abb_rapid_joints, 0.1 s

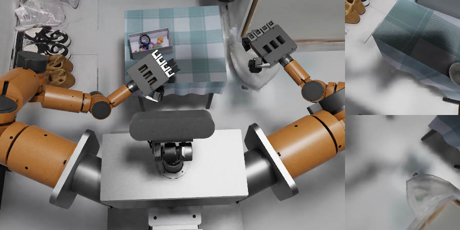R joints 98 -40 39 102 -78 -43 -63, 450 -348 124, 8 8 -99, -99 9 -7, 52, tips -94 -74 149, -106 -127 153, -80 -144 151, -37 -90 43, -19 -109 35. L joints -130 -75 -3 75 -97 48 -113, 380 23 66, 24 -9 -97, 91 -33 26, 75, tips -95 68 154, -120 146 154, -96 166 152, -37 90 42, -19 109 33. Camera -219 0 1279, 34 -1 -94, -4 -100 -1
T_ROB_R: MoveAbsJ [98.3,-40.3,39.0,102.1,-78.1,-43.3,-63.0], vmax, fine, tool0;
T_ROB_R: g_MoveTo 51.7;
T_ROB_R: Set_thumb [-93.9,-73.5,149.1];
T_ROB_R: Set_index [-105.5,-127.4,153.0];
T_ROB_R: Set_middle [-79.9,-143.6,151.1];
T_ROB_R: Set_ring [-37.3,-90.3,42.6];
T_ROB_R: Set_little [-18.7,-109.1,35.5];
T_ROB_L: MoveAbsJ [-129.8,-75.2,-2.9,74.7,-96.6,48.3,-112.6], vmax, fine, tool0;
T_ROB_L: g_MoveTo 75.2;
T_ROB_L: Set_thumb [-95.2,68.3,153.8];
T_ROB_L: Set_index [-119.9,146.0,154.0];
T_ROB_L: Set_middle [-96.0,165.6,151.5];
T_ROB_L: Set_ring [-37.0,90.4,41.9];
T_ROB_L: Set_little [-18.8,109.1,33.3];

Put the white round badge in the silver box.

T_ROB_R: g_MoveTo 50.9;
T_ROB_R: Set_thumb [-93.1,-73.4,149.2];
T_ROB_R: Set_index [-106.0,-128.0,153.1];
T_ROB_R: Set_ring [-37.2,-90.4,43.2];
T_ROB_R: Set_little [-18.7,-109.2,35.7];
T_ROB_L: MoveAbsJ [-129.9,-75.1,-2.7,74.7,-96.6,48.5,-112.6], vmax, fine, tool0;
T_ROB_L: g_MoveTo 74.0;
T_ROB_L: Set_thumb [-95.3,67.9,154.2];
T_ROB_L: Set_index [-119.5,145.6,154.1];
T_ROB_L: Set_middle [-95.4,164.8,151.7];
T_ROB_L: Set_ring [-36.9,90.4,42.2];
